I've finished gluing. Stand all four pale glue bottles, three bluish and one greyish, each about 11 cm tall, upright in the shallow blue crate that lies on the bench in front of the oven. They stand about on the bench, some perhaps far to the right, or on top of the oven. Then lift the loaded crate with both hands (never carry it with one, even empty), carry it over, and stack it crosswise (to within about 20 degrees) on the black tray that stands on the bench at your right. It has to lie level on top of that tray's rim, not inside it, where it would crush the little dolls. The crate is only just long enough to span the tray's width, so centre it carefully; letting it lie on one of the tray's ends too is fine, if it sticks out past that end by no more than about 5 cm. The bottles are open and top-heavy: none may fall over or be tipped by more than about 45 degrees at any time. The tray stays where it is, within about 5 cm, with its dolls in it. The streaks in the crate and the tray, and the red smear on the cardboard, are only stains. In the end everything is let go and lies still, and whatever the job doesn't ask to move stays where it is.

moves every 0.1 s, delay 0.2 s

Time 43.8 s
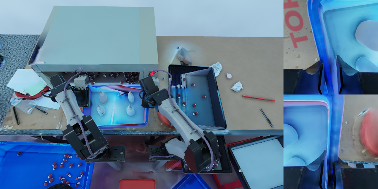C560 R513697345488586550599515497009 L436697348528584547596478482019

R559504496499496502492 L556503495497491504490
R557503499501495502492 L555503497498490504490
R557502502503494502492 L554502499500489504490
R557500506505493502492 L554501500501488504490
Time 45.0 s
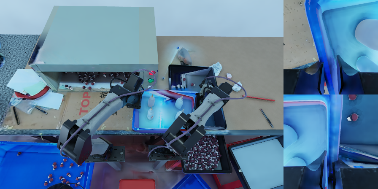C560 R578701338489591540598517488009 L502699345529589537595479476020

R565493517511496500492 L558498514507489502490
R564495516511496500492 L557498513507490502490
R558496516511497500492 L551499513507490502490
R552497514511497500492 L545501512507490502490
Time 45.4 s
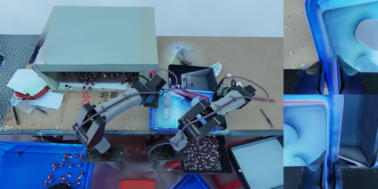C560 R600701338490590541598517487009 L524699347529589537595480474020

R542498515510496500492 L535501512506490502490
R535499515510496500492 L528501512506489502490
R524500515509496501492 L517501511506489502490
R517500514509496501492 L510500510506489502490
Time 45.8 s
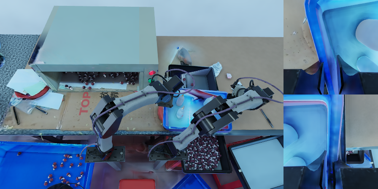C560 R616701338491590543598516486009 L540701348530588537594480473020

R510500514509496502492 L503499510506489502490
R507500514509497502492 L500498511506489502490
R504499515509497502492 L497498511506489503490
R503499515508497502492 L496498511506489502490
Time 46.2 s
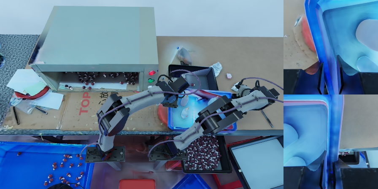C560 R620702339491590543598516487009 L544702348529588537594480473020

R502499515508497501492 L496498511506490502490
R502499514508497501492 L496498511506490502490
R502499514508497501492 L495498512506490502490
R502499513508497501492 L496497512506490502490
